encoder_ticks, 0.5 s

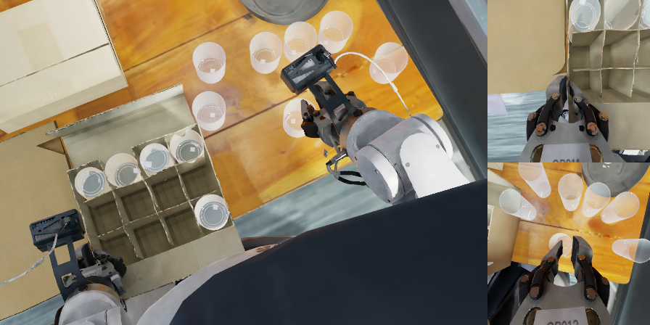R joints -102 -74 68 -107 -80 -4 54, 377 -75 102, 53 35 -77, 51 -86 -4, 15. L joints 146 -95 -87 -118 87 11 -32, 171 271 72, 51 15 -85, 28 -96 0, 2. Camera 114 49 1115, 17 -1 -98, -8 -100 0
889,1205,2820,833,1138,1997,2663,15,3707,970,1053,707,3037,2173,1688,2

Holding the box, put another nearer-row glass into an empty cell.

897,1199,2819,878,1131,1997,2634,17,3707,970,1053,707,3037,2173,1688,0
